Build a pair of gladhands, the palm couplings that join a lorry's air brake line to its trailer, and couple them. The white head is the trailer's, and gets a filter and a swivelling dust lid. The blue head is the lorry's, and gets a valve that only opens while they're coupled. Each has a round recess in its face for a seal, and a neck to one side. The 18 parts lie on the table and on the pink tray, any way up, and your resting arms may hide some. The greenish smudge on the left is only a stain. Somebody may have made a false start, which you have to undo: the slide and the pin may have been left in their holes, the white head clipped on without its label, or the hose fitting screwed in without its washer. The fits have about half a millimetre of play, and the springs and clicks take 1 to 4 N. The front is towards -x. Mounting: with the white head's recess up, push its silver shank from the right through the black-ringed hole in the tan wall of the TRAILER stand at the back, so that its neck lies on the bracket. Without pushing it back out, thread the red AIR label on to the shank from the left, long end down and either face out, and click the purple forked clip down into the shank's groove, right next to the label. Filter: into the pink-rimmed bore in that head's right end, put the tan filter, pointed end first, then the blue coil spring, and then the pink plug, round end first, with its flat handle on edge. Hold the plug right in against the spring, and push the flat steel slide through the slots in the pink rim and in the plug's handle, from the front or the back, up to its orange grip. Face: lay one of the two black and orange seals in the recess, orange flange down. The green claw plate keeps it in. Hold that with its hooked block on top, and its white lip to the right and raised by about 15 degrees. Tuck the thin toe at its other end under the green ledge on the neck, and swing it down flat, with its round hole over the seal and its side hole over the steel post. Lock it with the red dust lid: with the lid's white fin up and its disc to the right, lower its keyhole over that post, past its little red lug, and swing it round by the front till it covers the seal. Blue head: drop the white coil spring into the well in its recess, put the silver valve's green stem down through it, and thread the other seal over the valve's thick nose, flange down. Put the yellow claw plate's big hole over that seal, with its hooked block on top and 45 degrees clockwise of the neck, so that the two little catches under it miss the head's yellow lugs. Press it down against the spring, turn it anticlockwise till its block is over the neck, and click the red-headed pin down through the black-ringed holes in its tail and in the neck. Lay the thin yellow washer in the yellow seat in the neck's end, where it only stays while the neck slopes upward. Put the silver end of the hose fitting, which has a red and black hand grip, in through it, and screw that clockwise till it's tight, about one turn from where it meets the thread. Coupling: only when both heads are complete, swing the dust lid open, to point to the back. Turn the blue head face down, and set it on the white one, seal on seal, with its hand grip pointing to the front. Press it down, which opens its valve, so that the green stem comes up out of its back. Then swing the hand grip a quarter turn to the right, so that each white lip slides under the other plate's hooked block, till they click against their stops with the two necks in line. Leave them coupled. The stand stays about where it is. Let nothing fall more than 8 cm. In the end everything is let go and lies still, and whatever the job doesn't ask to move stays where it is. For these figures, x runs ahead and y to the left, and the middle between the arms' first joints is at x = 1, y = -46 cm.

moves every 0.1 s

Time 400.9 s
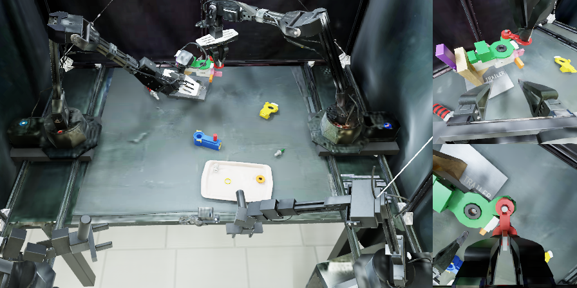C549 R504719538503600493412499453006 L481732526549553569582499442059

R493501496499516500495
R494501496500516499495
R493500497500515499495
R493501497500515500495
R493501498500516500495
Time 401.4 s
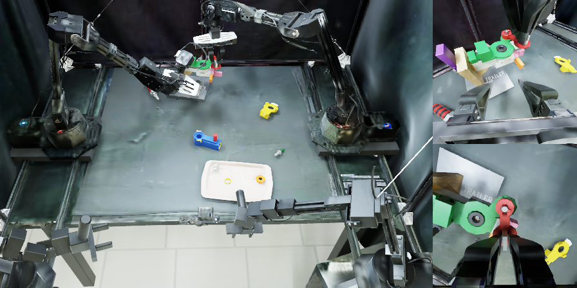C549 R501719536501600492402499481006 L481732526549553569582499442059

R493501498500516500495
R493501498499516500495
R493500499500516500495
R495501499500510500495
R498502499500503499495
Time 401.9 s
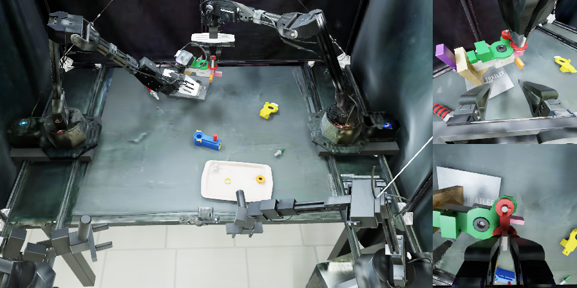C549 R498719536499600491400499503006 L481732526549553569582499442059

hold
hold
hold
hold
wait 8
R498500500499506500495
